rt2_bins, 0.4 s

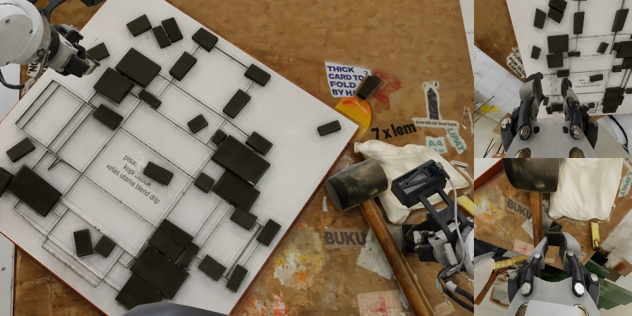R 423 -216 84, 23 27 -94, 76 -65 0, 22. L 475 368 161, 32 -11 -94, -34 -94 0, 34. Camera 184 4 981, 27 10 -96, 35 -94 0

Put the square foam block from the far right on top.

0 127 127 111 128 128 128 231 128 128 128 128 128 128 182
